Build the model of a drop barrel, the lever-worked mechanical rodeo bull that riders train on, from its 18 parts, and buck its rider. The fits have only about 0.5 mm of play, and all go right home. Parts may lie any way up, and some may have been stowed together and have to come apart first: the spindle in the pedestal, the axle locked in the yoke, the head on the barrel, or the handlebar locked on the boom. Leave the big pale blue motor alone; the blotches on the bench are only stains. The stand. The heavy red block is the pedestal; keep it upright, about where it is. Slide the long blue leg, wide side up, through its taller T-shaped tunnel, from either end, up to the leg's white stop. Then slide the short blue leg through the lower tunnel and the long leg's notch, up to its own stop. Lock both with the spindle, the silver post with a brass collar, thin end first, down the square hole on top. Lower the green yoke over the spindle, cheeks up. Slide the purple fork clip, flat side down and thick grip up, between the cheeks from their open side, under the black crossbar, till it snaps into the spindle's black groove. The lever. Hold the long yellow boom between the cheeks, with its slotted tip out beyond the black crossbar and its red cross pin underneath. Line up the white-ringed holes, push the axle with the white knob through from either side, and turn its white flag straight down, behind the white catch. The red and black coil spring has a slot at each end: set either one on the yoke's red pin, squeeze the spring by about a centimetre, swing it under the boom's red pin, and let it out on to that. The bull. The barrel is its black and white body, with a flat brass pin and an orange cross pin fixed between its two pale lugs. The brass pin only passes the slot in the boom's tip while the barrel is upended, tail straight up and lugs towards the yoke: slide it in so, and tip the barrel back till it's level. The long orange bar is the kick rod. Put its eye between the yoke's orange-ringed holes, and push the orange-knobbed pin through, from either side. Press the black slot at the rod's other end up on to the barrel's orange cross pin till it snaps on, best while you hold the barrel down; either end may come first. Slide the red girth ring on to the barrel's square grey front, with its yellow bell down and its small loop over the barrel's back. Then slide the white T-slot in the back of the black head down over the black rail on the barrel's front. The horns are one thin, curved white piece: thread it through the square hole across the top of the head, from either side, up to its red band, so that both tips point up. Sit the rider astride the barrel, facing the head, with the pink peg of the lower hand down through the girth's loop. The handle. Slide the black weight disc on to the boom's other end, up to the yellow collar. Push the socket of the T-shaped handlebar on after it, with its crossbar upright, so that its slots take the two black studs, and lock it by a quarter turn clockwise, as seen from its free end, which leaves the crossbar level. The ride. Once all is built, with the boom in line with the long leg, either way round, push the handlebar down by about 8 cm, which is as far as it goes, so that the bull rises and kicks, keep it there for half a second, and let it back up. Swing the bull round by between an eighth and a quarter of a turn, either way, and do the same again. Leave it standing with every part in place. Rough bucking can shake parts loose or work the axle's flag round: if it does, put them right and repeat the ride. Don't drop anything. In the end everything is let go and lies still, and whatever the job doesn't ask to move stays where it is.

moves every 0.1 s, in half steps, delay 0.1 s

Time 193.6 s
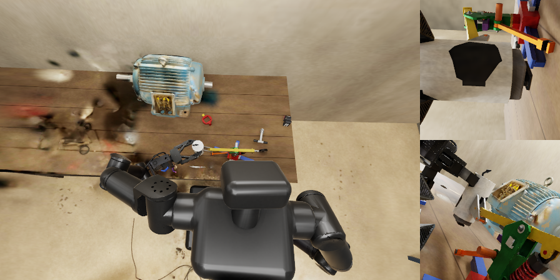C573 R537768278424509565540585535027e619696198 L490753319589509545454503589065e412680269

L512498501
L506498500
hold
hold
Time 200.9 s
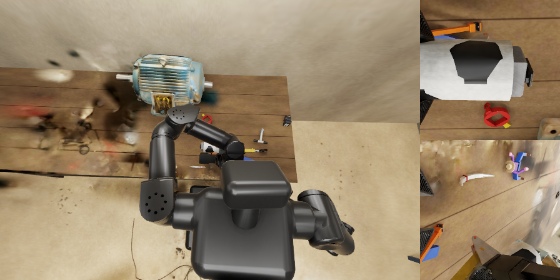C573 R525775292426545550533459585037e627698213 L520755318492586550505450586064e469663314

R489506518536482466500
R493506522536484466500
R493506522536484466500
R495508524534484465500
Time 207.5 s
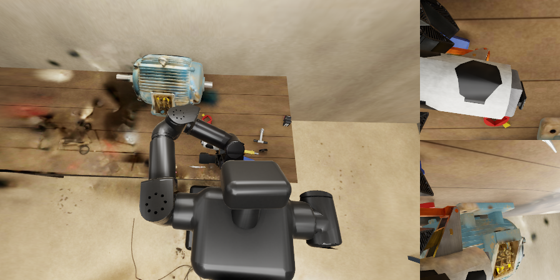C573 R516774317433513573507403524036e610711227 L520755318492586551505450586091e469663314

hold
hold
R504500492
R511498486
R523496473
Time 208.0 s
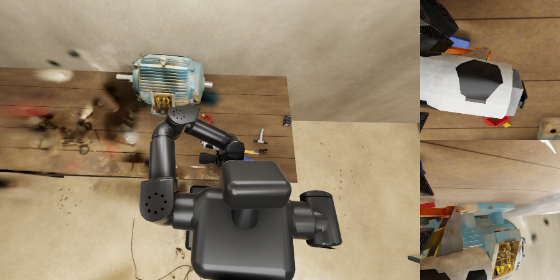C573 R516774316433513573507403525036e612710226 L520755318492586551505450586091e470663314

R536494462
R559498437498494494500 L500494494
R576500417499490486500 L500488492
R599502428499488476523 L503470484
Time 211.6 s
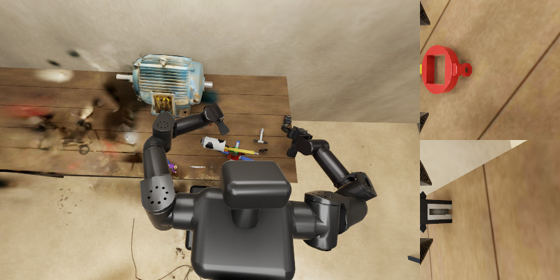C573 R634782361511578562402499519059e642685253 L500782373481594527419501442091e456679306

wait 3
R503516516502500500500 L494522506
R507534532504500500500 L487542513498500502500
R504538536504500502500 L485550511
R505534534 L490546510
R505526528 L490540506
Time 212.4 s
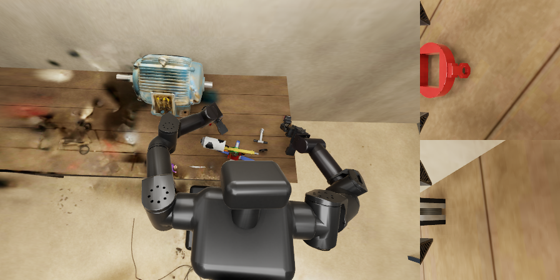C573 R635789367511577563402499518059e637689258 L499789376481595527419500442091e461681305

R501522524 L492534506
R503516520 L496524504
R501512516 L496518502
R502504510502500500460 L498510500498500500460
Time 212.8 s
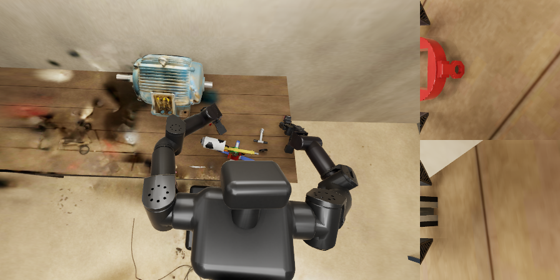C573 R635793371511577563402499518059e632691263 L497795377481595527419500442091e467683305

R498500504502500500460 L498504498498500500460
R500500500502500500460 L500500500500500500460
R500500500502500500467 L500500500500500500460
R498500500500500500467 L500500500500500500460
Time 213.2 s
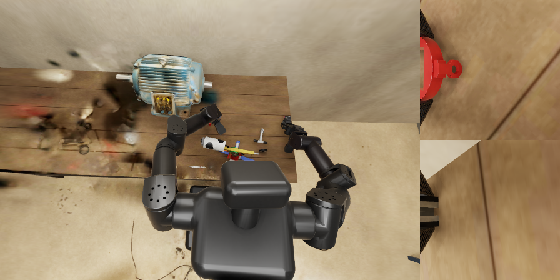C573 R636793372511576564402499518034e631692264 L497796377481595526419500442068e468684304

R498500498500500500467 L498500500500500500460
hold
hold
hold
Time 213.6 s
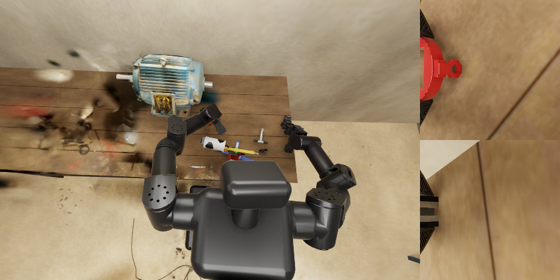C573 R635793372511576564402499518034e632692263 L497796377481595526419500442068e468683305

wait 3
R500494500 L500494500
R500486500 L500486500
R498468502500498500490 L500468502
R496452502 L500456502500498498490
R452442488500486500490 L499454476487490481490
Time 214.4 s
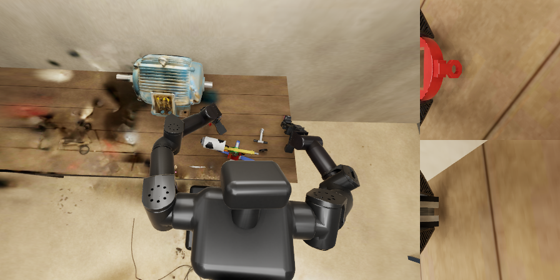C573 R634788371510576564402499518034e635689261 L497791376481595525419499441068e461682305

R409442472498474500490 L500456450473484467490
R388444461498470500490 L482458447472480463490
R392444457498470500490 L478462449472480463490
R394442453498470500490 L472466449472478463490
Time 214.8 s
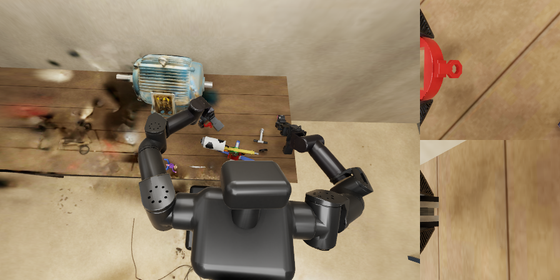C573 R617778365500577564400499501034e641685256 L498784365503600505427506432068e448678304

R396440453500472500490 L468464453474478463490
R396440451500472500490 L464462454474476463490
R396442449500470500490 L464460452474476463490
R398440449502472500490 L464458450476476463490e440490463
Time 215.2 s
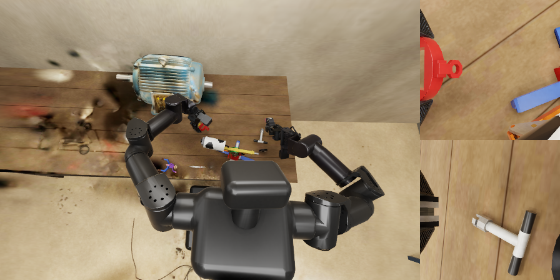C573 R595766355487578561402499480034e645680253 L494775355532594488441510420068e434677297

R400436452502472500490 L462458448476474463490e442492459
R398436447502472502490 L460458446476476463490
R402434450504472502490 L464458444474476463490
R402436444504472500490 L471462439474476463490
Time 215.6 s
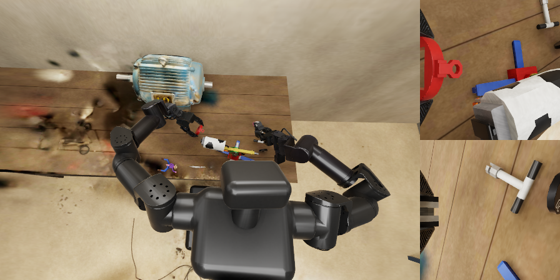C573 R574754344474577558408498461034e647678254 L488764344561577480459509409068e423676289

R404434444506472500490 L477464429476476463490
R400434442508470504490 L489472421477480467490
R405434440508470504490 L501478422479482469490
R409436438506472504490 L518490449489490483490
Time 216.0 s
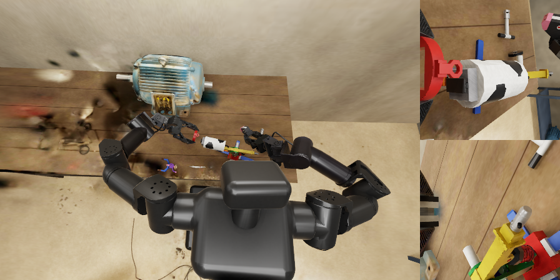C573 R555742331462575554418499443034e646677256 L486756331582554481476503403068e415676278

R411436440508474504490 L523504473
R428448451508478504490 L524500491
R442458459506480504490 L514500493
R463472474504488502490 L506500496
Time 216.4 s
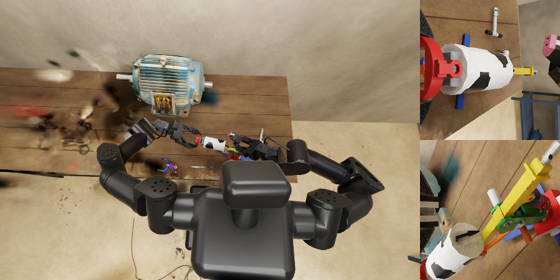C573 R539731319451572549429499430034e644679259 L490755326585549482479500402068e413676275

R475480485504492502490
R488490493
R496496500
hold
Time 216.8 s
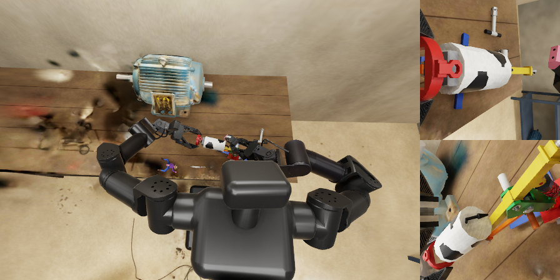C573 R535728316448571547432499426034e643680261 L491755326585549482479500402068e412676275

hold
L512504499
L524504497500500504490
L526500495
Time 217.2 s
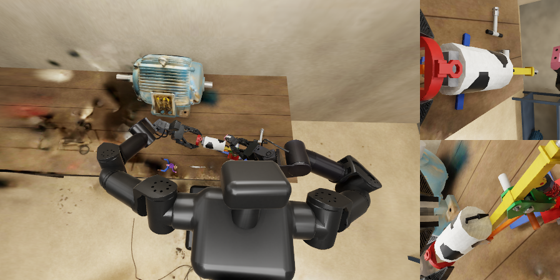C573 R535728316448571548432499426034e643680261 L492756326584551482479500402068e412676275

L516496497
L514500495
L518500493
L516502491
